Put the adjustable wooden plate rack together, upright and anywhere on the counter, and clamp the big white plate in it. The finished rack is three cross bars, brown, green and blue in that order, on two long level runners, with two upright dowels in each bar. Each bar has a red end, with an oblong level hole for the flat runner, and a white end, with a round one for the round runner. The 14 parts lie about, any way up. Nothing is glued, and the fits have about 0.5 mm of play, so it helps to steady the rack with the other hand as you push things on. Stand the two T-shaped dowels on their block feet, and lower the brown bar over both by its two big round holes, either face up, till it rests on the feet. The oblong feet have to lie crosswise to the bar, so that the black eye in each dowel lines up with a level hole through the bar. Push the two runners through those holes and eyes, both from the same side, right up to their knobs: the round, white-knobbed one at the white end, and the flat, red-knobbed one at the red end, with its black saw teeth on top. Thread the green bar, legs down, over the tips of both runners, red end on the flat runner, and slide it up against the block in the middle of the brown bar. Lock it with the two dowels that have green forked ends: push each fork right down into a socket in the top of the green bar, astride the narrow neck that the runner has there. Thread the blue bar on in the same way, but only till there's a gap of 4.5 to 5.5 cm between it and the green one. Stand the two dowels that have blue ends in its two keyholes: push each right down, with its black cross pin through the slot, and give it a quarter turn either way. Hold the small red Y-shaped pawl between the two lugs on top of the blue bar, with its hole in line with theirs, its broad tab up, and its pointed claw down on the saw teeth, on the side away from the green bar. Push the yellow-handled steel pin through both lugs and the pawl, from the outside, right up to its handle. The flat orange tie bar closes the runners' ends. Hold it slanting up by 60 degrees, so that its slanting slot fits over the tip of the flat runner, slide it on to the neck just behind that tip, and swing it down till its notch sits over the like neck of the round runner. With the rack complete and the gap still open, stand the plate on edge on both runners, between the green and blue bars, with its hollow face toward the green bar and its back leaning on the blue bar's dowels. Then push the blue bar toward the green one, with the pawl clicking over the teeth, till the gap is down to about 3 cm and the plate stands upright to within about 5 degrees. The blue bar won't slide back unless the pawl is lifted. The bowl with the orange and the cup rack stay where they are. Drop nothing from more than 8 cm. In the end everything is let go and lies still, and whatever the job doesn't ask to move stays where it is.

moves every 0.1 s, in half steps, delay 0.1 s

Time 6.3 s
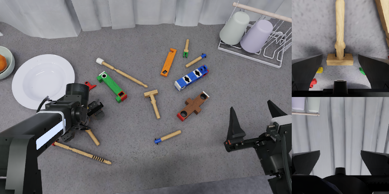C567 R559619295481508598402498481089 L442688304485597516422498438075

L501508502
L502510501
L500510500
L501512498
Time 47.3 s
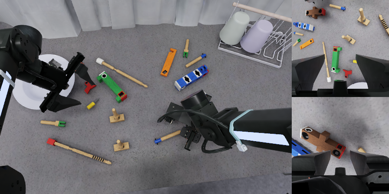C567 R537675305492594534451526417042 L456641312552585502438540433065

R523500536491528531500
R521502529493524527500
R515502521494518521500
R510504515493516517500
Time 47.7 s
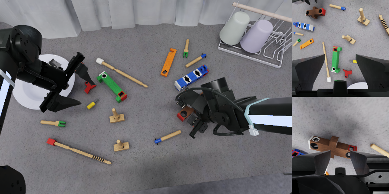C567 R543675310483594531434513426042 L456641312552585502438540433065

R511504513494514515500
R510506509494512513500
R509506505493510510500
R505502505496506507500
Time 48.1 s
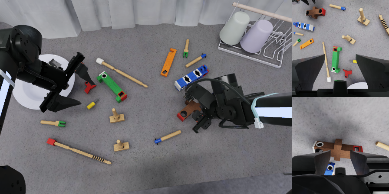C567 R546677312479594529428505431042 L456641312552585502438540433065

R505502504496506507500
R506506502495508509500
R508508500493508509500
R504504501496504507500
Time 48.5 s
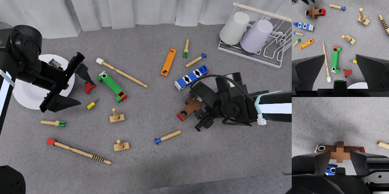C567 R548678312477594527424501434042 L456641312552585502438540433065

hold
R495498503
R495500503
R495500503
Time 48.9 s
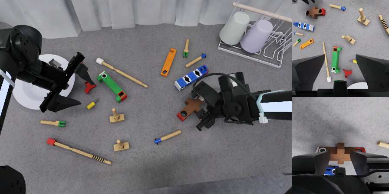C567 R548678312476593526424499435042 L456641312552585502438540433065

R496500501
R497498503
hold
hold
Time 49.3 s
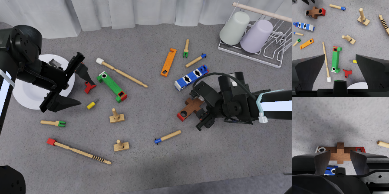C567 R548678312476593526424499435042 L456641312552585502438540433065

hold
hold
R497508503
R495518505
R494526507
